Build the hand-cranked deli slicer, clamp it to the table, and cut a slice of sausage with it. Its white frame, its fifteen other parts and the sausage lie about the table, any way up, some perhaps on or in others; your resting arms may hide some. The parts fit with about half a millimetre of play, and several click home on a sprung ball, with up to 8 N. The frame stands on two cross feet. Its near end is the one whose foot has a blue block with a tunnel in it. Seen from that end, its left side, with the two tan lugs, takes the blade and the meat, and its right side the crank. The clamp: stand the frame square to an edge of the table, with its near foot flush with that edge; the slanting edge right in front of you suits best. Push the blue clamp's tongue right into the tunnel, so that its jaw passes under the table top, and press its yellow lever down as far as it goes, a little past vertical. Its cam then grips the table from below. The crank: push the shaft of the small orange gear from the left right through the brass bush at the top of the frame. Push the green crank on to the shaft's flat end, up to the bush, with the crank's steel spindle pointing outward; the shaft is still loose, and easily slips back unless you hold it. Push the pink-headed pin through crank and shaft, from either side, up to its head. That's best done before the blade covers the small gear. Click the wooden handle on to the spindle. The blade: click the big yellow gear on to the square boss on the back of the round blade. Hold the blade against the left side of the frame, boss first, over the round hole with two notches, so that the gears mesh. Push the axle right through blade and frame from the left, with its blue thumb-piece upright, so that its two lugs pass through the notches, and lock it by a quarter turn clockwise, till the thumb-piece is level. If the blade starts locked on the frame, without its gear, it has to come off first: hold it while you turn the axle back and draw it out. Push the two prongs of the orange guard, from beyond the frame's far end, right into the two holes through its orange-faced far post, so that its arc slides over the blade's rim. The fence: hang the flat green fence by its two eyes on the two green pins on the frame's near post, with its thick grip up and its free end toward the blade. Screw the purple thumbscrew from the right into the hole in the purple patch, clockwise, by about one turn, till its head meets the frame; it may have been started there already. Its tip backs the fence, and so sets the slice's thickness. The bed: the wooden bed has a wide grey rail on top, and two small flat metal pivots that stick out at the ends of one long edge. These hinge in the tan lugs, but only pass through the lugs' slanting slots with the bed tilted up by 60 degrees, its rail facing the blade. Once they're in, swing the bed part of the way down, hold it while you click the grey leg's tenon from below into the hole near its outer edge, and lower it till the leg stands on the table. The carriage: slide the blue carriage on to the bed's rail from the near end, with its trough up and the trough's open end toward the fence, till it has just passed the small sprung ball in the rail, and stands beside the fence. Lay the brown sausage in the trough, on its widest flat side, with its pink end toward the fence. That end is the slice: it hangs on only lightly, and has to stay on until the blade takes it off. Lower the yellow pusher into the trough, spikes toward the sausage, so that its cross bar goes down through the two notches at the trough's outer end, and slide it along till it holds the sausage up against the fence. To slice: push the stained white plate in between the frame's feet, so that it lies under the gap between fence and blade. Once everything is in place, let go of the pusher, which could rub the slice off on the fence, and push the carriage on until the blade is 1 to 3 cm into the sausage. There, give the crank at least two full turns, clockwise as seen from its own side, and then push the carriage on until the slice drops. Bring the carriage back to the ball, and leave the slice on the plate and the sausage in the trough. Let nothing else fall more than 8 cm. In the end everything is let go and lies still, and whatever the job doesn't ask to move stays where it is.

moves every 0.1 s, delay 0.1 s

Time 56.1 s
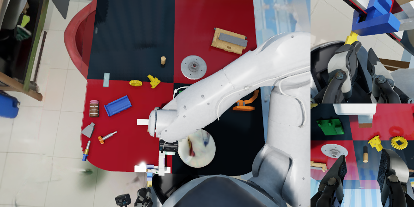C577 R511694283502597526400501503046e572593297 L493742206523559578572436527008e438650115

L502509503500497495500
L502508503499497496500
L502507503500497496500
L503507503500497496500
L502508502499497496500
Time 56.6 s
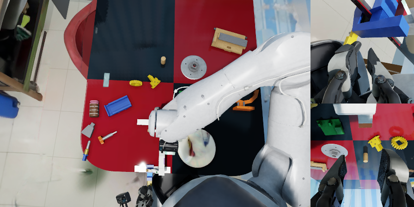C577 R511694283502597526400501503046e572593297 L494746207524557579564430531008e440654116

L502504502
L500502500
hold
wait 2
L500510500
L500519500501500500500
